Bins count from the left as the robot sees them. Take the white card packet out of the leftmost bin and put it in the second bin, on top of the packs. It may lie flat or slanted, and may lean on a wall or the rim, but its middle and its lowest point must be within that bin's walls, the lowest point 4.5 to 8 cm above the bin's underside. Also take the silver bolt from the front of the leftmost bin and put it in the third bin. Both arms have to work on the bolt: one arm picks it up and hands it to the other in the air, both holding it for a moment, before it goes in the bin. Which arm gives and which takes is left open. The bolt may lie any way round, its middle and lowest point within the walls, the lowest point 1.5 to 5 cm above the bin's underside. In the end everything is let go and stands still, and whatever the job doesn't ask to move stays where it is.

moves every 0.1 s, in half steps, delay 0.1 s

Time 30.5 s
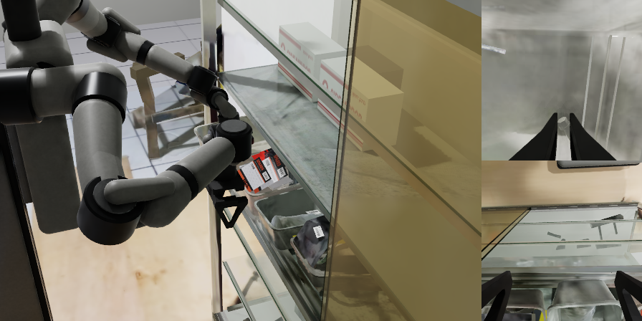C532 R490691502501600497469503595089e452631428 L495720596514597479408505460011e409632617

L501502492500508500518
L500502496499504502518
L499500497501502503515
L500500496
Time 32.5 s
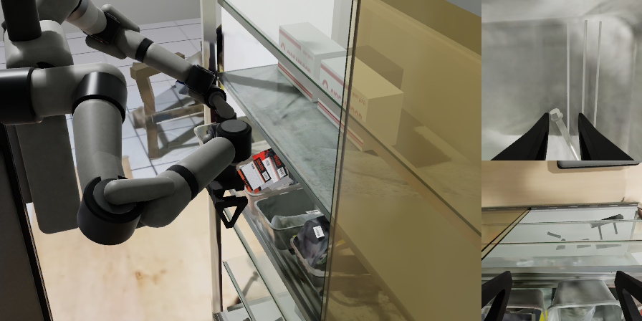C532 R490691502501600497469503595089e452631428 L491721598508598480406501466026e409629618

L487500517
L488500515503498503500
L487502517
L489502513503498503500
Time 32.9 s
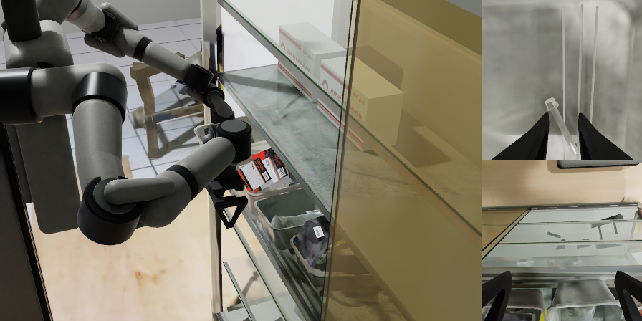C532 R490691502501600497469503595089e452631428 L489721599507598481406500466026e408629619

L493504512503500503491
L494506511501500503491
L497506509502498501476
L498502506502498501482
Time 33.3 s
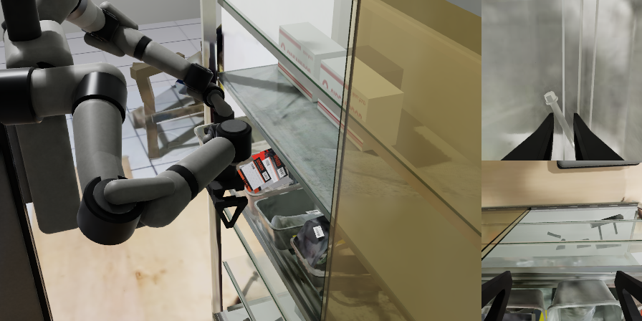C532 R490691502501600497469503595089e452631428 L489721601506598482406500466005e408628619

L499502504500500500495
L498502506500500500495
L496502505500500500495
L498502506
L496502505
L496502505
L498502506
L498502506
L498502506
L498502506
L496502505
R501494520507496505460 L496488505
